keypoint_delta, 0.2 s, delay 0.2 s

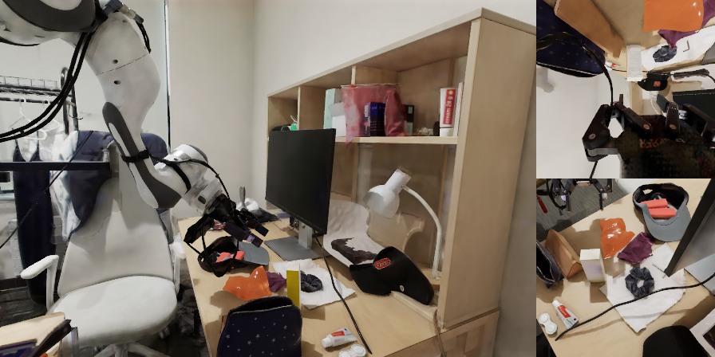R -9 265 685, 83 53 -16, 19 0 98, 75. Camera 469, 0 14 99, 100 -2 0

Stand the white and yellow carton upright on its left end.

R499499501499500494502501503
